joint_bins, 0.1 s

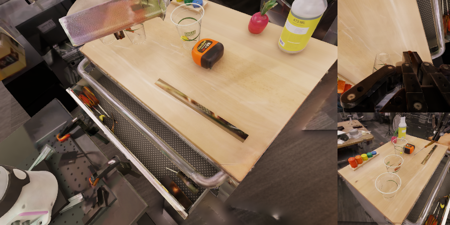R joints -63 -26 49 -140 47 113 -108, 447 2 190, 10 37 -92, -92 39 6, 8. Camera 320 -372 451, 20 46 -86, 71 -68 -20

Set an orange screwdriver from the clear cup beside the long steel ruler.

124 138 128 128 126 130 117 1
